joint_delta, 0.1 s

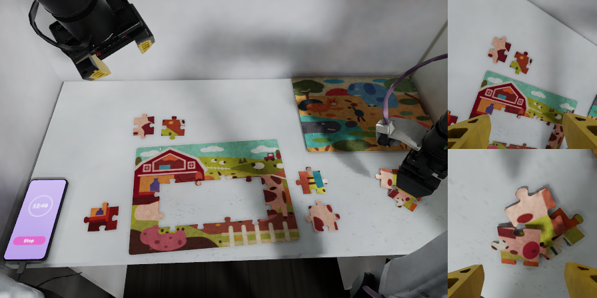R joints -33 96 62 -55 2 -80, 236 -390 61, -2 -3 -100, 73 -68 1, 61. L joints -17 92 97 -70 0 -46, 350 121 252, 39 -13 -91, 42 -86 30, 56. Camera -37 -8 571, 56 -4 -83, -5 -100 2

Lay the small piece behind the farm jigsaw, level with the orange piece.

R496495492500485501501 L500500500500500500501
